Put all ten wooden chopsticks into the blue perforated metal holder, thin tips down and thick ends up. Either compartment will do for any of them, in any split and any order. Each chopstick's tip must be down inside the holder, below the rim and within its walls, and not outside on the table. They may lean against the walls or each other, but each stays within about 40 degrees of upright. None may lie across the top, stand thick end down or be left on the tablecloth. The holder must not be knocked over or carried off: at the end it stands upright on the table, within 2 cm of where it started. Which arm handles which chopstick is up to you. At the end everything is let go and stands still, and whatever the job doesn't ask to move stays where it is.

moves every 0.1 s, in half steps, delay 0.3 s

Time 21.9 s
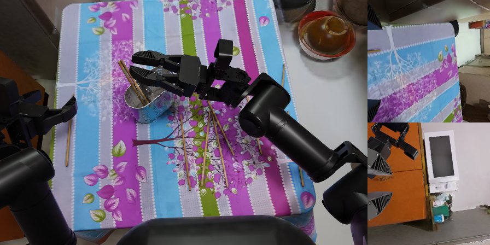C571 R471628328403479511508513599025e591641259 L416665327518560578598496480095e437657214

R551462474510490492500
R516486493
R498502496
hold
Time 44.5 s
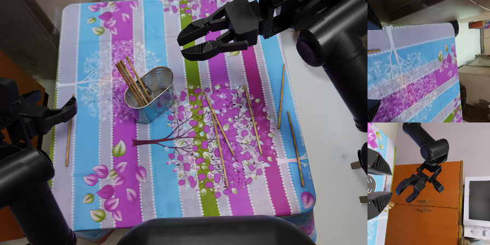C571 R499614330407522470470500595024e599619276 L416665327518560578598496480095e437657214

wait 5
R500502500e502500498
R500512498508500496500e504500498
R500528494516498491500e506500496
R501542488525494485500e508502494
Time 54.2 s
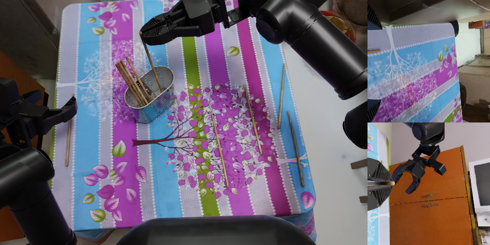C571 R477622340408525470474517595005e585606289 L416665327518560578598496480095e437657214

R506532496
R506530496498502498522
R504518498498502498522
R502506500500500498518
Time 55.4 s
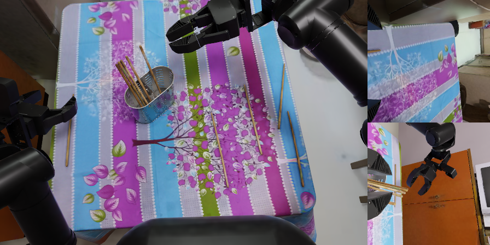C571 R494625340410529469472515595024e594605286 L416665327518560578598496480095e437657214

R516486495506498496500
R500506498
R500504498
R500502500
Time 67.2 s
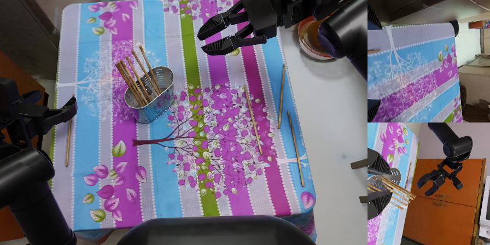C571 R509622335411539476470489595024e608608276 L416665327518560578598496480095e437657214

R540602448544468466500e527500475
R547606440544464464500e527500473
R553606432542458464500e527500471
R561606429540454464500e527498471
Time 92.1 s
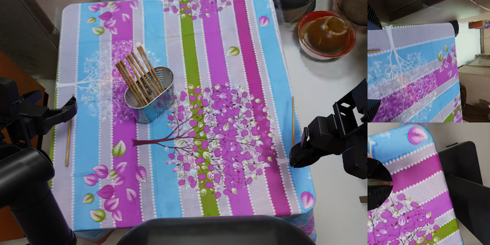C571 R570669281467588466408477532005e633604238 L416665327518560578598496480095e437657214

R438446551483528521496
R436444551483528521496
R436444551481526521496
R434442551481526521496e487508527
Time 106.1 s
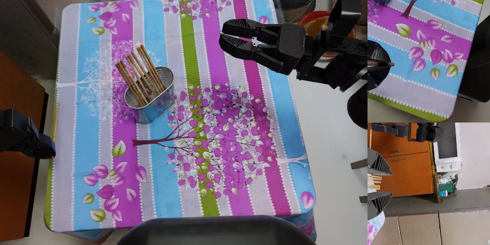C571 R518609334403498526525511596025e618627245 L418660284539590481416526453005e381566237

L510460508477476483495
L512462509479478483495
L516462511479478481495e504504508
L519462513477476479495e496508498
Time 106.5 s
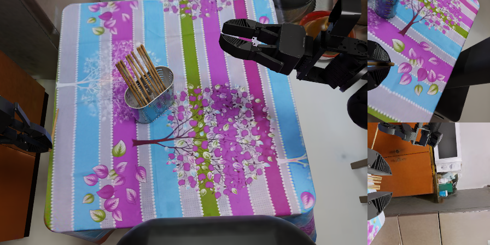C571 R518609334403498526525511596025e618627245 L421650286556579475430529435005e384564243

L523460515479474479495
L527460519479476479495
L531456523479476479495
L533456526479476479495
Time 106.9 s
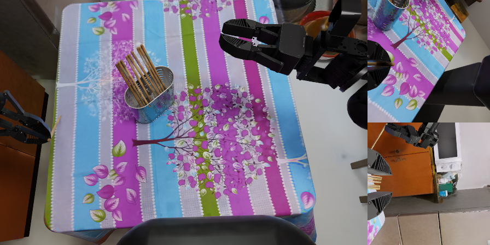C571 R518609334403498526525511596025e618627245 L425641290571566475446527420005e385564246

L535454528481474479495e491492480
L539452532483474479495e491490480
L540446536483474477495
L542446540481474479495
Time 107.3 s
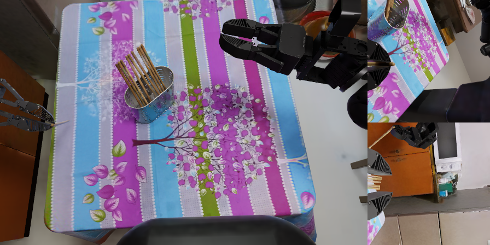C571 R518609334403498526525511596025e618627245 L431633295584551480466520408005e385563245

L544448542481474479495
L550444548483474479495
L552442550483474479495
L554440553483474479495
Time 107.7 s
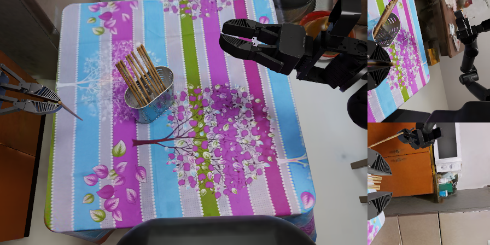C571 R518609334403498526525511596025e618627245 L438623303593535492488511401005e385560242

L555440557483474479495
L559436561483476481495
L563434565483476481495
L556444555487480483495e506486500
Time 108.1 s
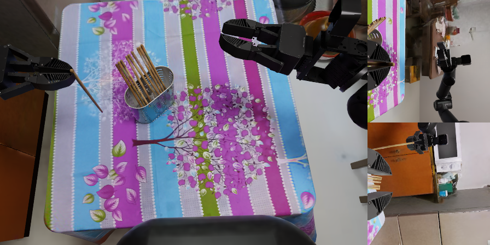C571 R518609334403498526525511596025e618627245 L448612314597521508509498400005e386555241

L544456540491484488495e502494498
L523472521496492492495
L512488505
hold
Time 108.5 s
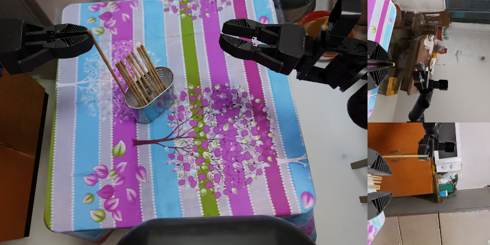C571 R518609334403498526525511596025e618627245 L459601327597511523524484404005e388551242

hold
L502496500
L502496500
hold
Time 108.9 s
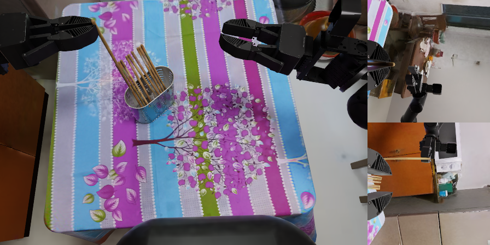C571 R518609334403498526525511596025e618627245 L461599328596509525526483405005e388552242

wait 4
L504528496
L506558492
L509580488
L509580488
L507580488
L504556492
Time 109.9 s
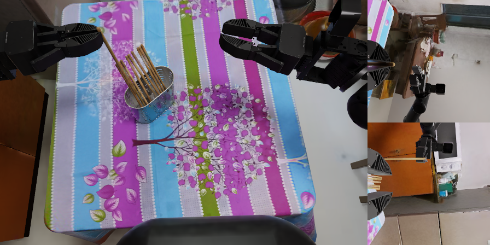C571 R518609334403498526525511596025e618627245 L462605327597508525526484405005e388554244

L504556492
L506564492
L507576488e497548518
L506564490e497544514
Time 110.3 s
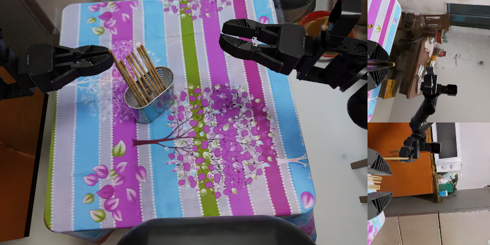C571 R518609334403498526525511596025e618627245 L463617326597508525526484405005e388562249

L504552494
L500532496498500502521
L500516496498500502521
L498506500500500500518
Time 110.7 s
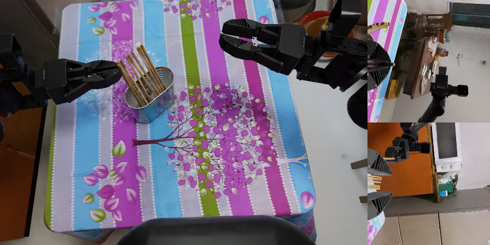C571 R518609334403498526525511596025e618627245 L465629324597508525526483405005e389569253

L498504500500500500508
L468484491
L437462483
L413446484
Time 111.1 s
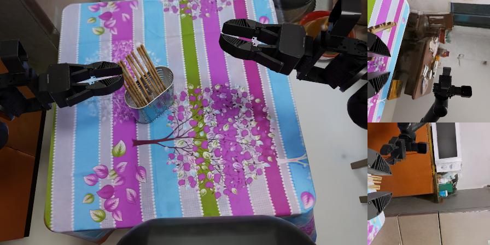C571 R518609334403498526525511596025e618627245 L465632324597509525526483405024e388571253

L405440484
L416446488
L430456493e477494443
L462478496e486502465
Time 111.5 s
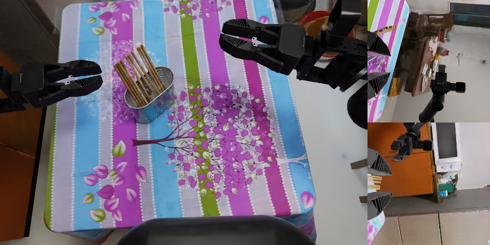C571 R518609334403498526525511596025e618627245 L453625320597509524525482405025e384567245

L484492501
hold
hold
hold
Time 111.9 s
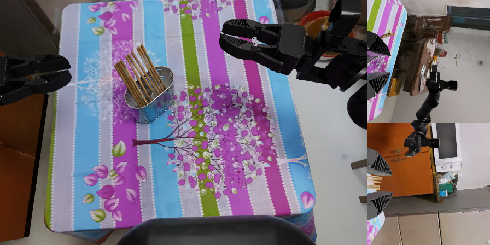C571 R518609334403498526525511596025e618627245 L442617319597509525526483405025e380566235

hold
hold
hold
hold
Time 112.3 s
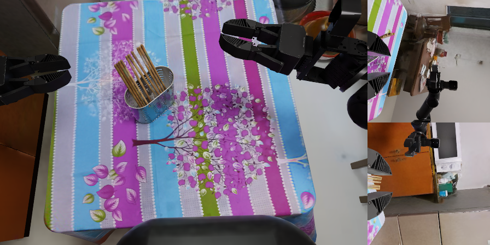C571 R518609334403498526525511596025e618627245 L442617319597509525526483405025e380566235

hold
hold
hold
hold
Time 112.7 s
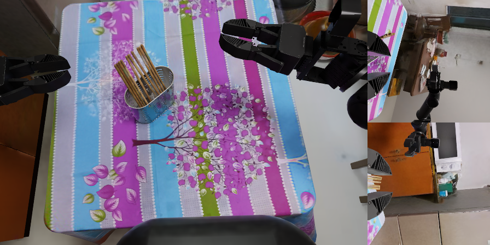C571 R518609334403498526525511596025e618627245 L442618319597509525526483405025e380566235

hold
hold
hold
hold
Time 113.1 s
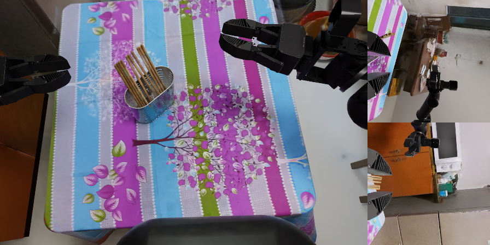C571 R518609334403498526525511596025e618627245 L442618319597509525526483405025e380566235

done
